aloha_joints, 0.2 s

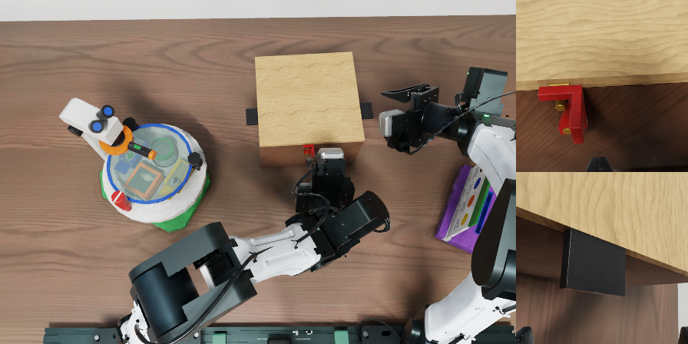R joints -12 106 66 -15 -49 -109, 440 -217 132, 52 65 -55, 68 7 73, 60. L joints -64 115 62 4 -55 -40, 326 -77 111, 90 4 -43, 2 -100 -4, 0. Camera 19 23 914, 35 2 -94, 0 -100 -2
[-1.111, 2.002, 1.081, 0.077, -0.956, -0.693, 0.00, -0.201, 1.854, 1.147, -0.270, -0.855, -1.907, 0.66]

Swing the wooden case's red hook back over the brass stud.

[-1.122, 1.990, 1.103, 0.055, -0.979, -0.725, 0.00, -0.201, 1.854, 1.147, -0.270, -0.854, -1.907, 0.66]
